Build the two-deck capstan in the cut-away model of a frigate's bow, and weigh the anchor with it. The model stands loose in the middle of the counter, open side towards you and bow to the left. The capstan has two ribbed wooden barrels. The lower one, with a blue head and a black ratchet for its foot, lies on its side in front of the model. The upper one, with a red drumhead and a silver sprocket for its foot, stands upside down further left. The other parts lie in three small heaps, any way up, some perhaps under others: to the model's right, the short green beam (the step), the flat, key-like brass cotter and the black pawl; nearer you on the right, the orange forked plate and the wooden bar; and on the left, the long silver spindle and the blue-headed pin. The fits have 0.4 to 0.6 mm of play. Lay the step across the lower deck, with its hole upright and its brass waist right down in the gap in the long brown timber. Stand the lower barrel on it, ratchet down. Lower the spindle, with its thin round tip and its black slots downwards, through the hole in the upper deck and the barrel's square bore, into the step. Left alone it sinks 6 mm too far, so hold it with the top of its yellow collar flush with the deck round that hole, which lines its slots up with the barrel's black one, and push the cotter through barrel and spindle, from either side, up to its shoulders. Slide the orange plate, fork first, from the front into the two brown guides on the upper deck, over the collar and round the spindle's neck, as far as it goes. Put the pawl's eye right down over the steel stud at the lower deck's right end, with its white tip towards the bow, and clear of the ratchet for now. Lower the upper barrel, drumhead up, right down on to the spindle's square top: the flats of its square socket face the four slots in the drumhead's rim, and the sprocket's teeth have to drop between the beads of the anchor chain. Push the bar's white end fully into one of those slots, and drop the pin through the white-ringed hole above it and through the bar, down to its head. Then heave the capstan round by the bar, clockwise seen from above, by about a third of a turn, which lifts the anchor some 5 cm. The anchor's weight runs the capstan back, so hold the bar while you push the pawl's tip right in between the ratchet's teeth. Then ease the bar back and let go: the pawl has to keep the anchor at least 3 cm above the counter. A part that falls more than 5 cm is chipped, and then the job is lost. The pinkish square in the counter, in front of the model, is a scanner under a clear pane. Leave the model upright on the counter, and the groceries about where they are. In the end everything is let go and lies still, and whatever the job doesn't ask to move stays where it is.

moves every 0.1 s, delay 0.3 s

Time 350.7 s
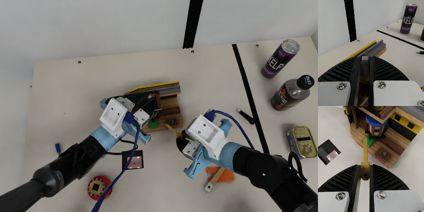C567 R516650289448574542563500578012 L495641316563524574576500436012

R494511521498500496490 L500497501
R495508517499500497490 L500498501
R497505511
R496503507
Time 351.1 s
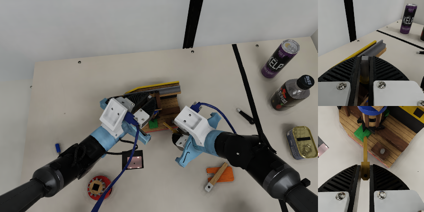C567 R514659295456582536563500578012 L495641316563524574576500435012

R495502507
R494501508
R494501508
R494501508
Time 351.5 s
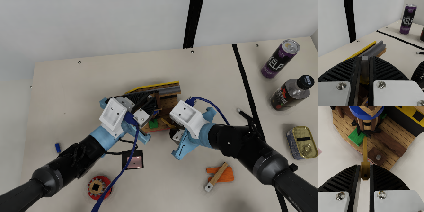C567 R513661299458584535563500578012 L495641316563524574576500435012

R494501507
R496501505
R498500503
R500499502
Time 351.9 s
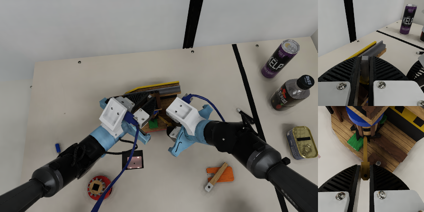C567 R510662301458584535563500578012 L495641316563524574576500435012

R500499502
R500499502
hold
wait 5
R499500501
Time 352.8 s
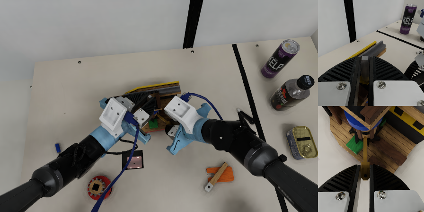C567 R510662302458583535563499577012 L495641316563524574576500435012

R498500501
R496500503
R495500503
R494500504
R495500504
R495500505
R495500504
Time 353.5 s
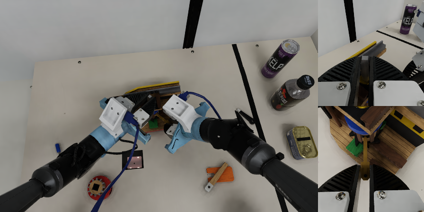C567 R508662303458583535563499577012 L495641316563524574576500435012

R494501504
R494501504
R494500504
R495500504
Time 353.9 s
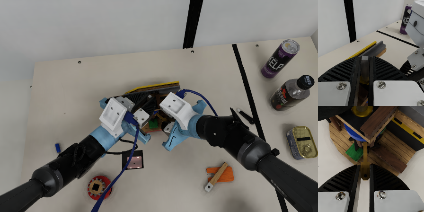C567 R507662305458583536563499577012 L495641316563524574576500435012

R495500504
R494500505
R495500503
R497500501
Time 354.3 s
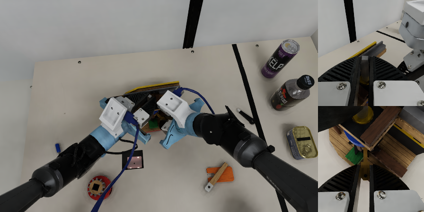C567 R505662306458583536563499578012 L495640316563524574576500435012

hold
hold
hold
R497501502
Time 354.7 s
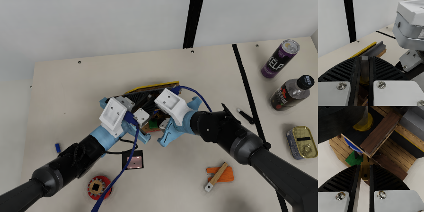C567 R504662307458583536563499577012 L495640316563524574576500435012

R495500504
R495500503
R495501503
R495501504
R495501503
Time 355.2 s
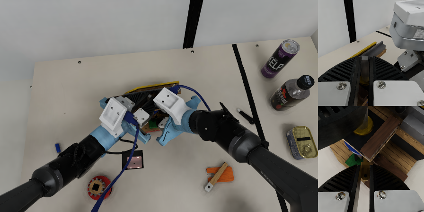C567 R503662308458583536563499577012 L495640316563524574576500435012

R495501503
R495501504
R496501503
R497501502
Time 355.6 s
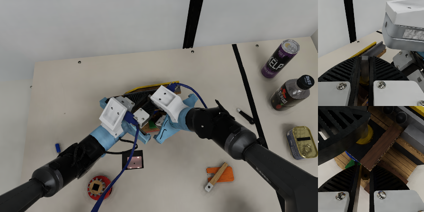C567 R501662309458583536563499577012 L495640316563524574576500435012

R497501502
R497501502
R497501502
R498501502
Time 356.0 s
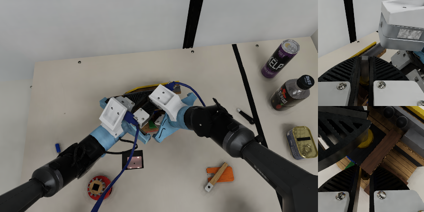C567 R501662310458584535563499578012 L495640316563524574576500435012

R498501501
R498501501
R499501501
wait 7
L501500499499500500514
R500500500 L501500499499500500510
R500500500500500500514 L501500499499500500508
R500501500500500500508 L501502498
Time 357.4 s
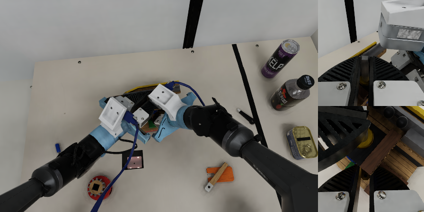C567 R500662310458584535563499578012 L494640316563524574576500435012

R500500500500500500506 L501503498
R502499499 L500503498
R502498498 L499503498
R502498498 L499503499
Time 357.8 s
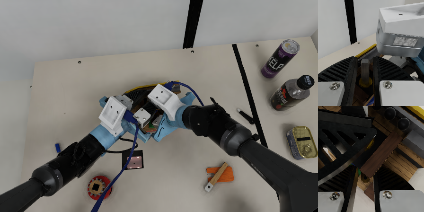C567 R500663311458584536563498578021 L495639316563523574576500435021

R501499498 L490501489
R501499497 L480498479
R512497488 L473495472499500501500
R524496479 L470492471499501502500
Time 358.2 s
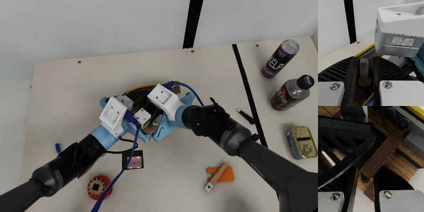C567 R500663311458584536563498578021 L495639316563524574576500435021

R523498481 L479494480
R523500482499497497500 L477496481497502504520
R522499482499493496500 L472497479495502505520
R522499481499491495500 L469498477495503506512
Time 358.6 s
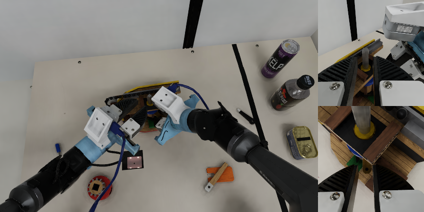C567 R503661307458583536563499578021 L488636307563524574576500435021

R520500481499488494500 L467504475494503506518
R517500482499486493500 L466510473494504507517
R515501483500486493500 L467513474493503506510
R515501483500485493500 L469519474494504506516
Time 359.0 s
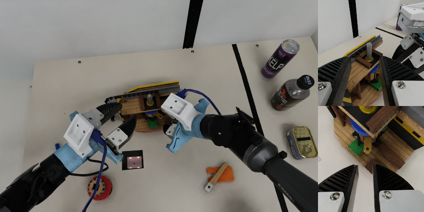C567 R509659302458585533557497582021 L479632301564528572575500433044

R516502483500484492500 L471522473494504505515
R517503484500485491500 L473523474494504505509
R519503481500482490505 L483517482496503503500
R521503480500480489505 L493510489497503502500
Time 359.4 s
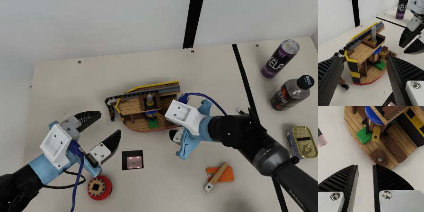C567 R513658298458587527544493589021 L468635294563536568573501432066

R523503478500478489505 L499505495
R523504477500477488500 L500503497
R523505477500477488500 L500502498
R523506477500477488500 L499502499
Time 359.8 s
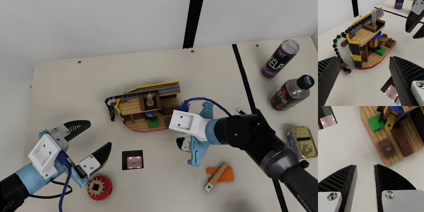C567 R518658292462590520525490596025 L462639289564541565571501430071

R524507477500477488500
R524508476499477488500
R525510475499476488506
R525511475499476488506
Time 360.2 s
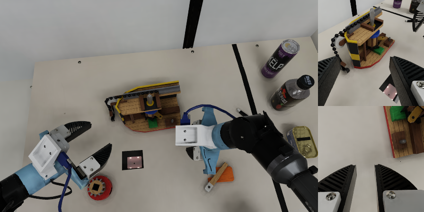C567 R523658286468594512500487599026 L462639288564541565571501429071

R525511475499476488505
R525511475499477488500
R524512475499477488500
R524513475499476488500
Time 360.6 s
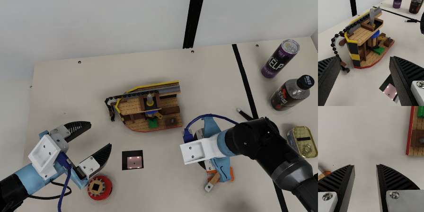C567 R530659280476597507474487596032 L462639288565541565570501429071

R523514476499477489500
R521513479499480490500
R518511481499483491500
R513508487499489493500
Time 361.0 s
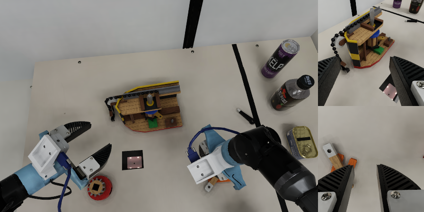C567 R536662274485599503450490586033 L462639288565541565570501429071

R511507488499491494506
R511507489499492495506
R512507489498491495500
R512507489498491494500
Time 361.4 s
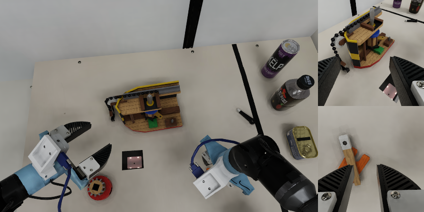C567 R540664270492600502437493577034 L462639288565541564570501429071

R511507490499491494500
R511508489499492494500
R510507490498493495500
R508505493498495497500
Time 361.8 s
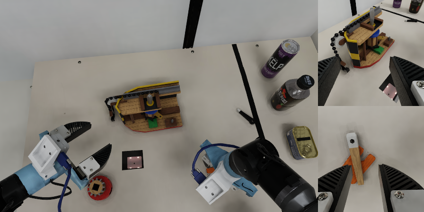C567 R542665268495600502431495572039 L462640288565541564570501429071

R506503495499497498500
R506503495499498498500
R506503495499499498500
R506504496499499498500
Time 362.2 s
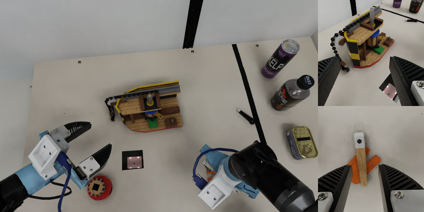C567 R543666267497600501427497568039 L462640288565541564570501429071

R504503497
R503502498
hold
hold
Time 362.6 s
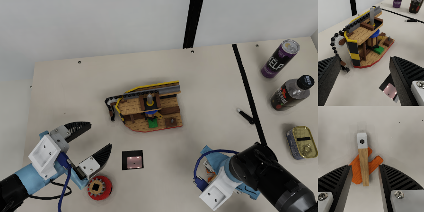C567 R544667266498600501426498568039 L462640288565541564570501429071

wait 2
R500506500499499500492
R500512500499498500492
R499515501499498500495
R498512502
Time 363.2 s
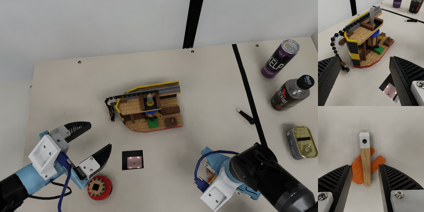C567 R544667265499600500426499567037 L462640288565541564570501429071

R498510503
R498510503
R499511502
R499512502
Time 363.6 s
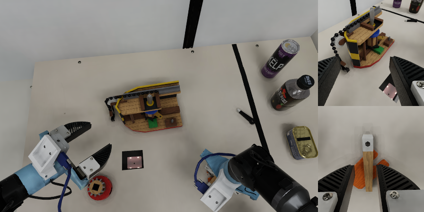C567 R545670265500600499424500565031 L462640288565541564570501429071

R499510502
R499508502
R499508502
R499506502500501501491
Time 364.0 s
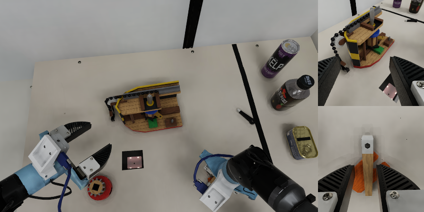C567 R545673265500600499424500565031 L462640288565541564570501429071

R499505502500501501491
R499503502500501500494
R499503502
R499502501
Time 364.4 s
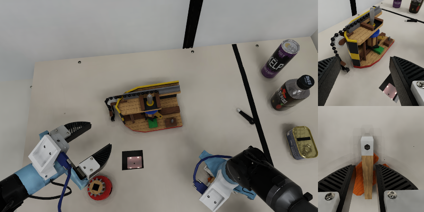C567 R545675265500600499424500565026 L462640288565541564570501429071

R498502501
R498502501500501501478
R499501501500501501478
R499500501500501500486
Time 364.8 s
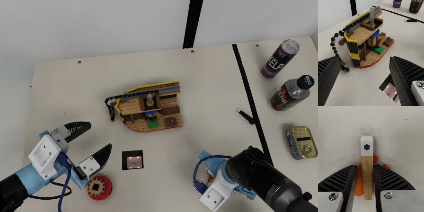C567 R545675265500600499423500564023 L462640288565541564570501429071

R500500500500501500486
R500500500500501500486
hold
hold
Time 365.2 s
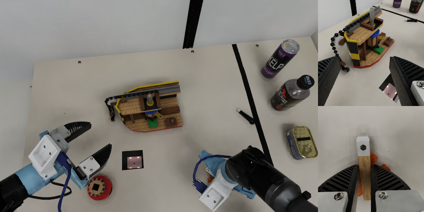C567 R545675265500600499424500565015 L462640288565541564570501429071

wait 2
R498487500
R497475500500502500490
R489469500500509501490
R483469499500515501490
R478477498500520500490
R476483497500522500490
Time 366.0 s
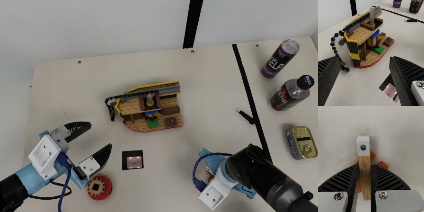C567 R544672266499600500426500567015 L462640288565541564570501429071

R476489497500523500490
R477493497500523500490
R477497498500523500490
R476499498500523500490
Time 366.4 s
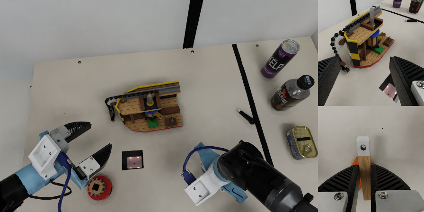C567 R537666266499600500442499581015 L462640288565541564570501429071

R476502499500523500490
R475504501501523500490
R474508502501523501490
R474509503502521501490
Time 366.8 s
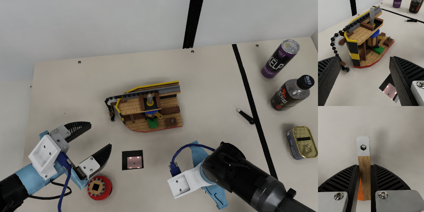C567 R530666264500600499465501594015 L462640288565541564570501429071

R480506504502515501490
R485507503502510501490
R489509504502506501490
R491510504502504501490
